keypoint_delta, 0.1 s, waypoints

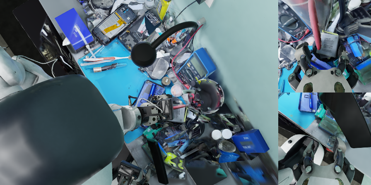R 2 1232 -73, 38 61 70, 91 -12 -39, 65. L 107 1222 131, 81 55 21, 13 17 -98, 90. Camera 1269, 0 99 16, 100 0 0

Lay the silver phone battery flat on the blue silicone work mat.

R501500500493500502502499500 L503496507492505492507504484
